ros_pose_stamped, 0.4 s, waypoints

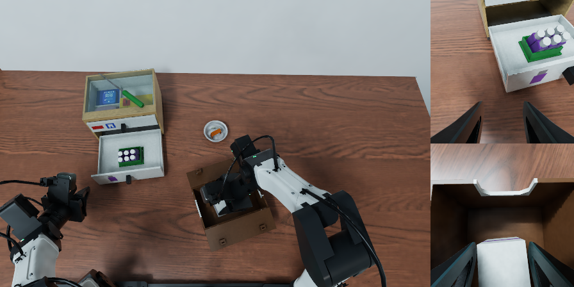R 240 -36 69, -20 54 -81, 94 34 -1, 53. L 265 357 101, 80 -11 -59, -12 -99 1, 40. Camera 18 -35 879, 46 1 -89, 2 -100 -1
right_pose: {position: {x: 0.2402, y: -0.0363, z: 0.0693}, orientation: {x: -0.548, y: -0.779, z: -0.173, w: 0.251}}
right_gripper: {position: 0.0534}
left_pose: {position: {x: 0.2650, y: 0.3575, z: 0.1014}, orientation: {x: 0.890, y: -0.054, z: 0.452, w: 0.032}}
left_gripper: {position: 0.0395}

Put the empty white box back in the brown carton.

right_pose: {position: {x: 0.2391, y: -0.0371, z: 0.0948}, orientation: {x: -0.549, y: -0.779, z: -0.171, w: 0.252}}
right_gripper: {position: 0.0528}
left_pose: {position: {x: 0.2651, y: 0.3574, z: 0.1015}, orientation: {x: 0.890, y: -0.054, z: 0.452, w: 0.033}}
left_gripper: {position: 0.0399}
